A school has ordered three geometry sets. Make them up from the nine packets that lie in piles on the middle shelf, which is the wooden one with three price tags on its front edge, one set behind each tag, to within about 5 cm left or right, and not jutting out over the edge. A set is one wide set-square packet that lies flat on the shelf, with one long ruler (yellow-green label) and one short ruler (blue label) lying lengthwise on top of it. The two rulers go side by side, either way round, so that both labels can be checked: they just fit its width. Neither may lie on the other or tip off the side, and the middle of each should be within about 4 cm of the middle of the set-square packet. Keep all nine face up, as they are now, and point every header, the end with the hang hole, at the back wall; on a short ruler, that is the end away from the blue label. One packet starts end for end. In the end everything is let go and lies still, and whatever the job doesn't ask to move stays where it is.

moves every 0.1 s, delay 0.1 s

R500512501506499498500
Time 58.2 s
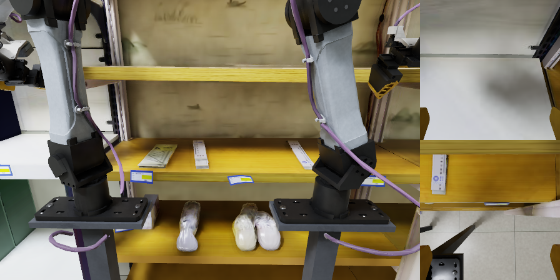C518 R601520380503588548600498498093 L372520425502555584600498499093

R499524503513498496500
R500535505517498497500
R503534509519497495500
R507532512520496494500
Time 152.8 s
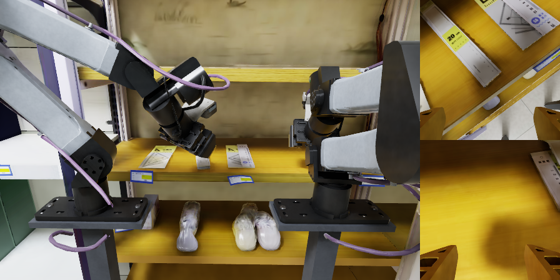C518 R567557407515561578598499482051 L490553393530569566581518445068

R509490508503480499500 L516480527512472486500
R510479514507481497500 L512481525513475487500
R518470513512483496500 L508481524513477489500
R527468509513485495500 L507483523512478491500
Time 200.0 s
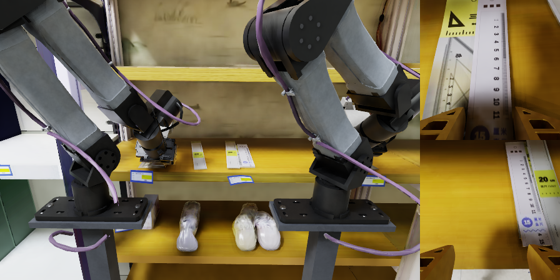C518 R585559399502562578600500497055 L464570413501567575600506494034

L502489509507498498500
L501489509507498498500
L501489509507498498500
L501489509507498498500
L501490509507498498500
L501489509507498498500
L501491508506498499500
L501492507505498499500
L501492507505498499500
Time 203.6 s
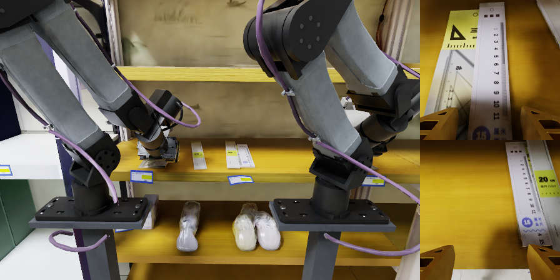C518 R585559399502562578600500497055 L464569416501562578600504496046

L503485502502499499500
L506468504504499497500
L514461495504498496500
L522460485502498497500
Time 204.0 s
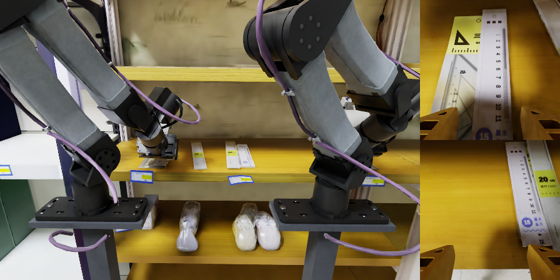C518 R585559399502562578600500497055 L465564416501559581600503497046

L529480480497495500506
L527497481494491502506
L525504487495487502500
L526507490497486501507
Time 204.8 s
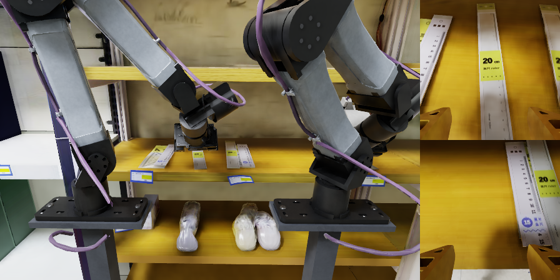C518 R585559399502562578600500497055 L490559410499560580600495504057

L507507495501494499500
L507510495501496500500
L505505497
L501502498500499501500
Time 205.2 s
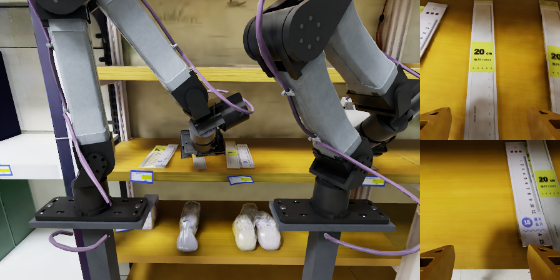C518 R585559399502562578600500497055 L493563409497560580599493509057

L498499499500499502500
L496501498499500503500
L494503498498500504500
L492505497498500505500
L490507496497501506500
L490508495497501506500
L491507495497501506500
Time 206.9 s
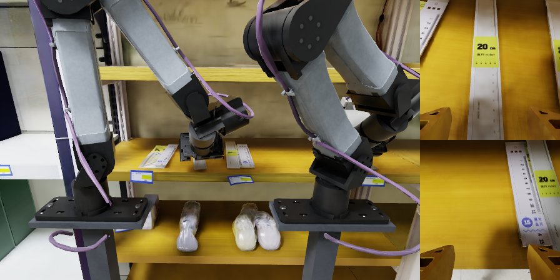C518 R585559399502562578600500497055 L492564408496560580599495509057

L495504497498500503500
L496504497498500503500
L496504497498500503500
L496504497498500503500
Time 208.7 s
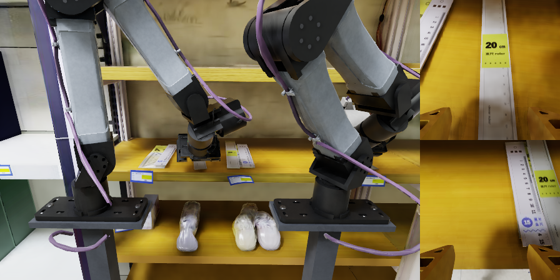C518 R585559399502562578600500497055 L489567410491562578599501511058

L507508521502502496500
L511506516502503495500
L512506511503503495500
L512506509503502495500
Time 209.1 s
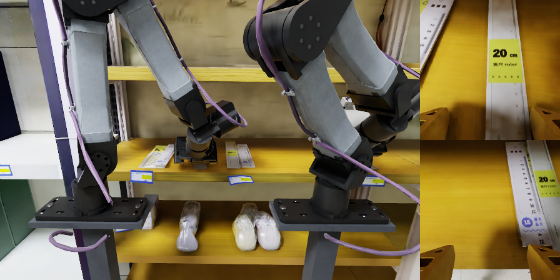C518 R585559399502562578600500497055 L487571415489563577599503512061

L509508506502502496500
L507510505501502496500
L504509502
L502509500
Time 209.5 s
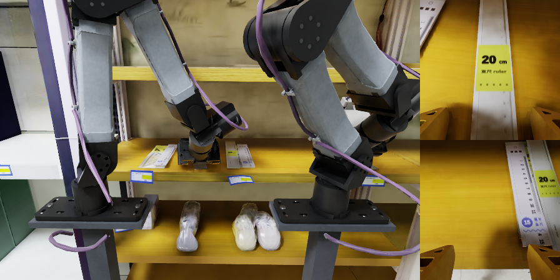C518 R585559399502562578600500497055 L490571418491561579599499511061

L501509498
L501509498
L501509498
L501509498
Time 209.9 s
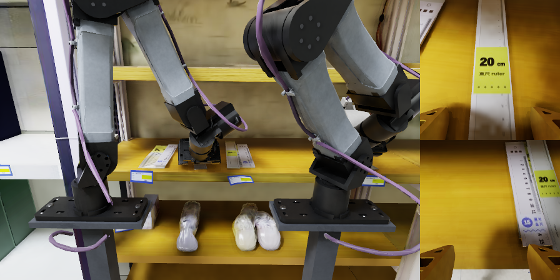C518 R585559399502562578600500497055 L490571418492560580599499511061

L501508497497501500477
L500508497497501500477
L500508496497501500478
L500507496497501499490
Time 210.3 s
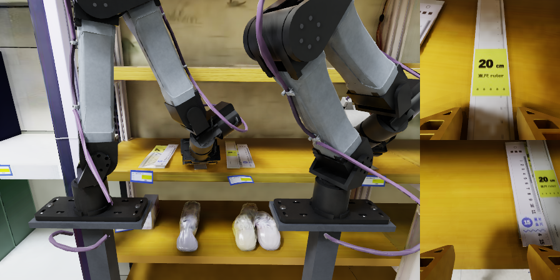C518 R585559399502562578600500497055 L490571419492559580599499511037

L500507496496501500494
L500507496496501500500
L500504496496501499500
L501501496497501499500
L505485499498501497506
L509469501499501496500
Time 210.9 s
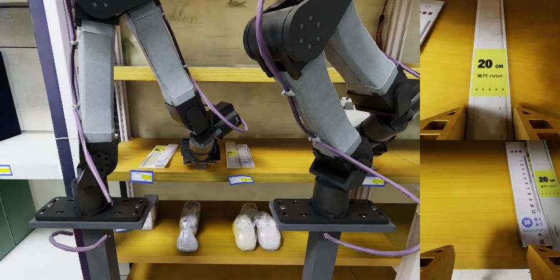C518 R585559399502562578600500497055 L490571419492559580599499511034

L499466491499500497500
L489465484501499497500
L488475485502498498500
L478481482501500500500
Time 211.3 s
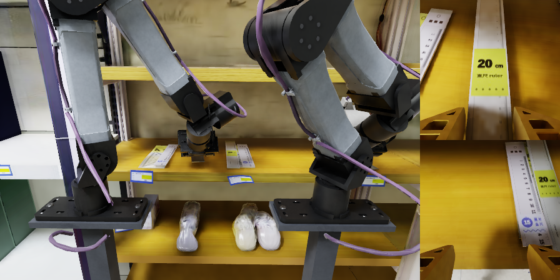C518 R585559399502562578600500497055 L488565416493562579599498510034

L469484481500502502500
L467482481500503501500
L466482490502506498500
L464487498503508498500
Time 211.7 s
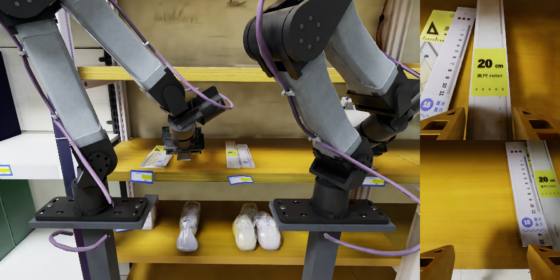C518 R585559399502562578600500497055 L479561410494563578600499508034

L464491502503508498500
L470490507504510498500
L474490509504513498500
L475491510505514499500
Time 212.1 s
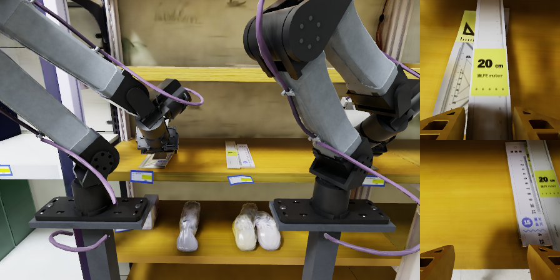C518 R585559399502562578600500497055 L463561409496563577600499506034

L491489509505514498500
L502494512504514499500
L506499515503512499500
L502501518504508498500
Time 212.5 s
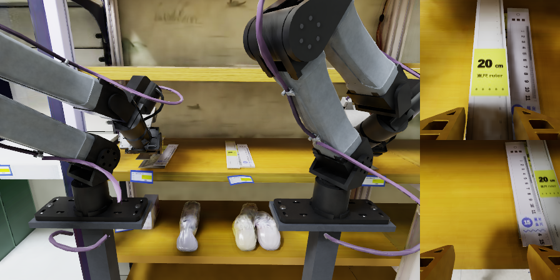C518 R585559399502562578600500497055 L454563410500564576600500500034

L504496521507507497500
L508488523510507496500
L509486520510506496500
L509486519510505496500
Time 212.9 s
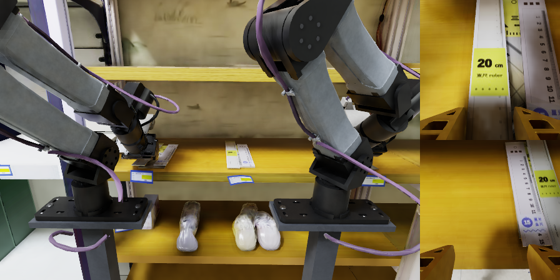C518 R585559399502562578600500497055 L452567413500568574600502498034

L509487518509504496500
L508487519509503496500
L508488519509503496500
L507488519508503496500
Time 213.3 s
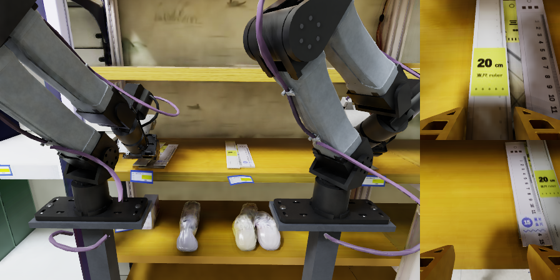C518 R585559399502562578600500497055 L452568415502567574600502496034

L507487516508503496500
L507486513508503496500
L507486511508503497500
L507486510508502497500
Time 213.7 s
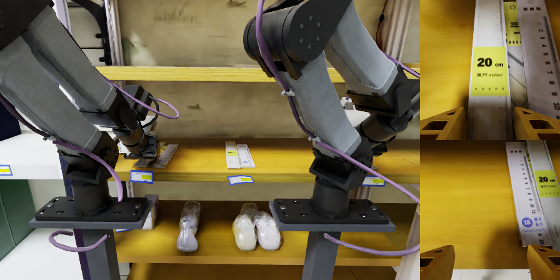C518 R585559399502562578600500497055 L452569417503567574600501495034

L507486510508502497500
L507486510508502497500
L507486510507502497500
L507486510507502497500
L507486510507502497500
L507486510507502497500
L507486510507502497500
L507485510507502497500
L506486510507502497500
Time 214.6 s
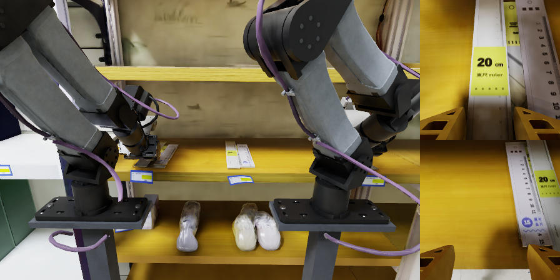C518 R585559399502562578600500497055 L452569417503567574600501495034

L505487509507501497500
L505487509507501498500
L504487508506500498500
L503488508506500498500
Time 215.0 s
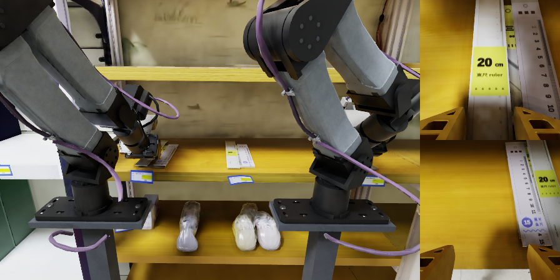C518 R585559399502562578600500497055 L453569417504566575600500494034

L503488508506500498500
L503488508506500498500
L503488507506500498500
L503488507506500498500
L503488508506500498500
L503488507506500498500
L503489507506500498500
L503488507506500498500
L503488507506500498500
L503489507506500498500
L503488507506500498500
L503488508506500498500
L503488508506500498500
L503489507506500498500
L503489507506500498500
L503489507506500498500
L503489507506500498500
L503489507506500498500
L502490506505500498500
L501492505504500499500
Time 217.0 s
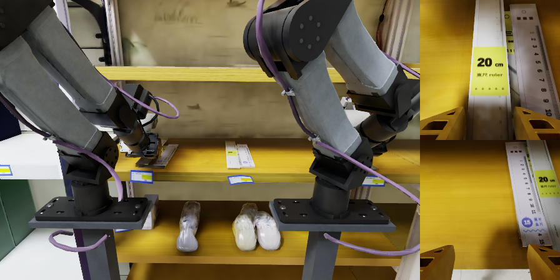C518 R585559399502562578600500497055 L453568418505564577600500494034

L501494503
L501497502
L501497501
L500497501
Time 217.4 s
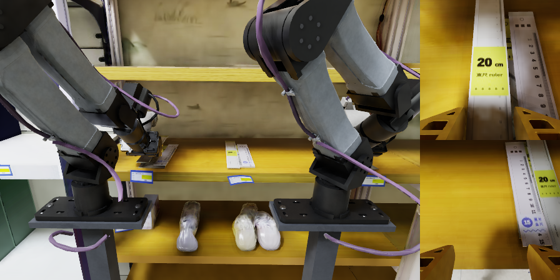C518 R585559399502562578600500497055 L453567419505563578600499494034

L500498501
L500498501
L500500501
L500502501
L500503501
L501505500
L501504500499500500514
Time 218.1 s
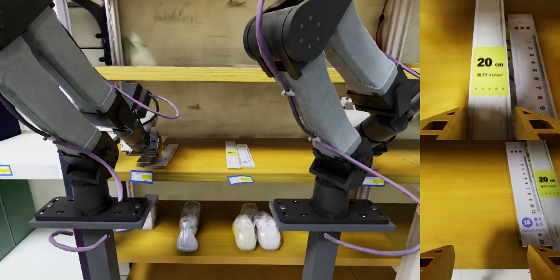C518 R585559399502562578600500497055 L453567419506562579600499494034

L500502500500500500511
L500501500500500500507
L500502499
L500503499
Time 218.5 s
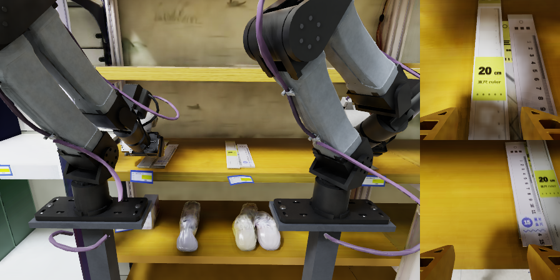C518 R585559399502562578600500497055 L454567420506561579600499494046

L499503499
L500490497501498499500
L501477494502497498500
L500474483502496498505
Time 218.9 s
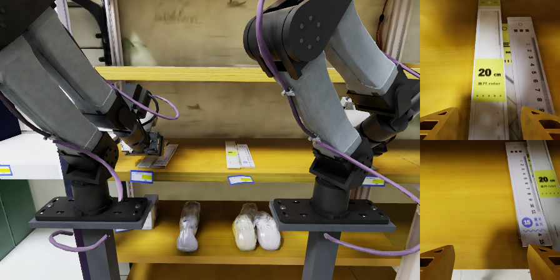C518 R585559399502562578600500497055 L454565420507559580600498493046

L497479474498495500505
L492488465494493501510
L487496462491492503507
L484499464491491504500
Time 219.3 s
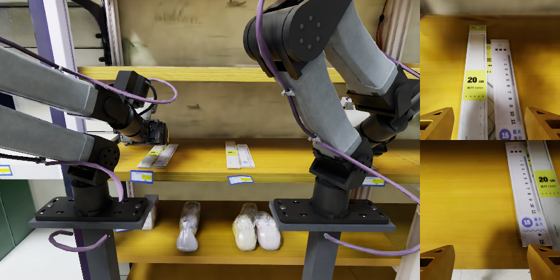C518 R585559399502562578600500497055 L458555414512552585599492491054

L482502472491491505500
L481505475491490505500
L482504478493491505500
L485500482495492504500
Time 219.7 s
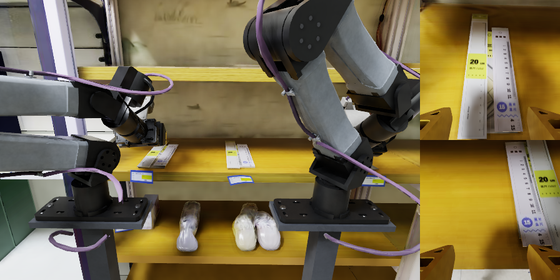C518 R585559399502562578600500498055 L457555406510555583599492493056

L485501489496493505500
L484503493496493505500
L487505495497495506500
L489506496496496506500
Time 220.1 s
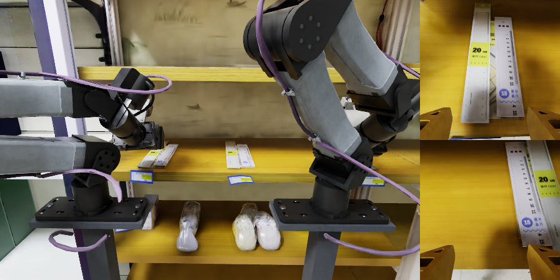C518 R585559399502562578600500498055 L456556404509558581600493495056

L489509496496497506500
L489511496495497506500
L491510496496498506500
L491510496496498506500
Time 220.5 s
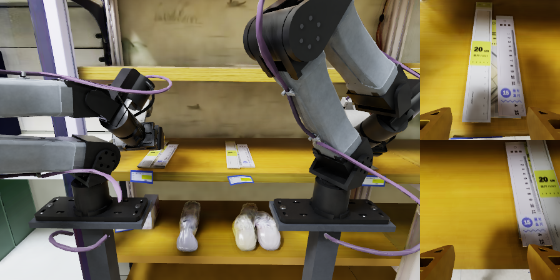C518 R585559399502562578600500498055 L456556404508558581600493495056

L492509496496498506500
L492508496496498505500
L492507496496498505500
L492506496497498505500
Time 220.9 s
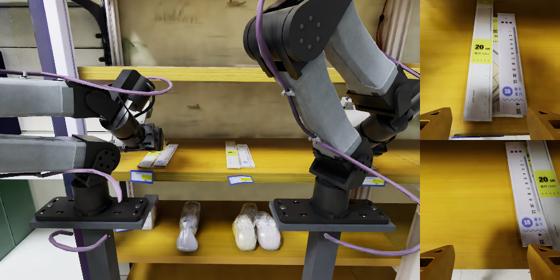C518 R585559399502562578600500498055 L456557403507559580600494496056

L492506496497498505500
L492506496497498505500
L492506496497498505500
L492506496497498505500
L492506497497498505500
L493506497497498504500
L495504498498499503500
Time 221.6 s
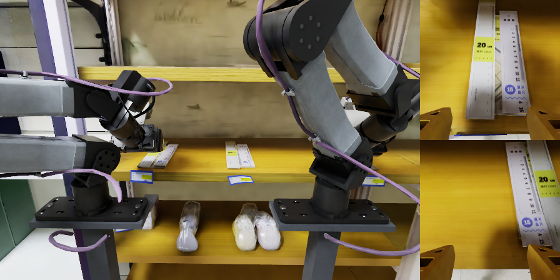C518 R585559399502562578600500498055 L455558403506560580600495496056

L495503498499499503500
L496502499
L496502499
L496502499
L496502499
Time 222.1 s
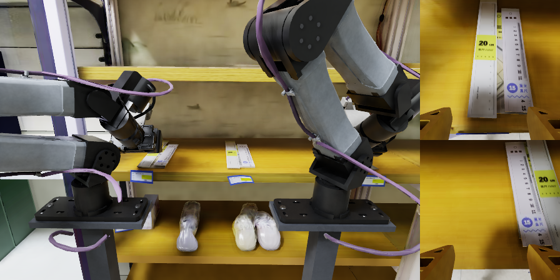C518 R585559399502562578600500498055 L455558403505561579600496497056

L497502499
L497502499
L497502499
L497502499
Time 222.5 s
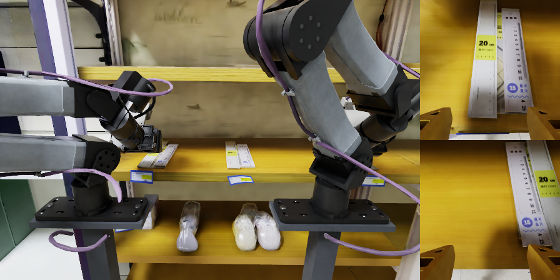C518 R585559399502562578600500498055 L454558403505561579600497497056

L496502499
L496502499
L497502499
L497502498
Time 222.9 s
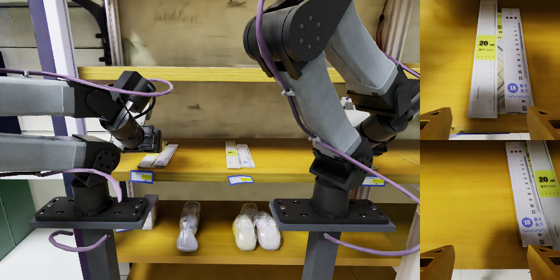C518 R585559399502562578600500498055 L454558403505561579600497497056

L497502499
L497502499
L497502499
L497502499
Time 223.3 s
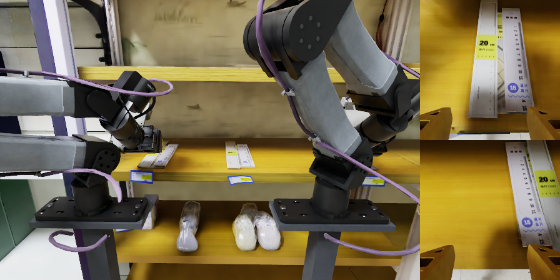C518 R585559399502562578600500498055 L454558403505561579600497497056

L497502499
L497502499
L497502499
L497502499
L497502499
done
